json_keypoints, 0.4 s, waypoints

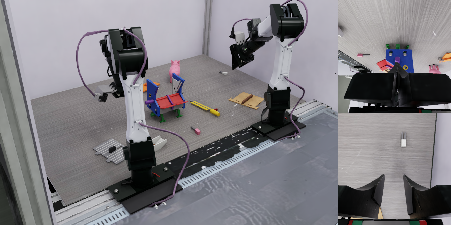R 378 -456 87, 73 3 -69, 4 -100 0, 40. L 318 127 111, -1 -23 -97, 100 -8 0, 0. Camera -726 720 745, 71 -50 -50, -58 -82 0
{"right": {"points": [290.7, -459.1, 169.5, 376.7, -425.7, 87.1, 379.1, -485.4, 87.1]}, "left": {"points": [319.9, 154.8, 228.1, 328.1, 126.1, 111.4, 308.2, 127.8, 111.3]}}

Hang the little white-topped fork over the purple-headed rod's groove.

{"right": {"points": [347.0, -489.9, 126.4, 442.8, -455.7, 55.9, 446.4, -515.9, 57.5]}}
